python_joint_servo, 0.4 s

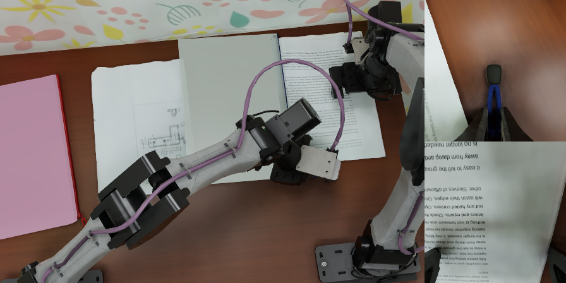R joints -9 117 75 -49 -3 -8, 355 -355 15, -1 5 -100, -1 -100 -5, 89. L joints -63 143 108 -30 29 43, 187 -227 14, -25 -56 -79, -92 39 2, 10. Camera 12 -4 1018, 25 -3 -97, -10 -99 0
right.servo_j([-0.155, 2.040, 1.303, -0.848, -0.049, -0.143])
right.gripper.move(0.089)
left.servo_j([-1.091, 2.491, 1.891, -0.524, 0.499, 0.753])
left.gripper.move(0.010)

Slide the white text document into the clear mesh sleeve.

right.servo_j([-0.055, 2.016, 1.268, -0.842, -0.128, -0.037])
right.gripper.move(0.090)
left.gripper.move(0.000)
